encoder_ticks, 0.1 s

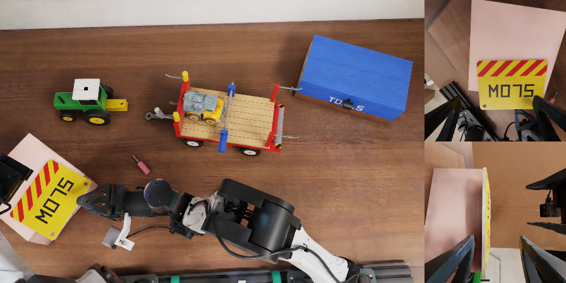R joints 65 135 65 71 -25 -91, 187 297 122, 2 100 2, -1 -2 100, 53. L joints 41 78 75 -77 -3 -19, 188 423 209, 9 15 -98, 87 -50 0, 84. Camera 23 28 898, 36 -2 -93, -4 -100 0
2783,3586,2784,2858,1767,1014,53,2512,2940,2904,1171,2014,1837,84

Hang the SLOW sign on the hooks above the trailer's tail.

2800,3628,2843,2821,1773,1012,54,2512,2940,2904,1171,2014,1837,85
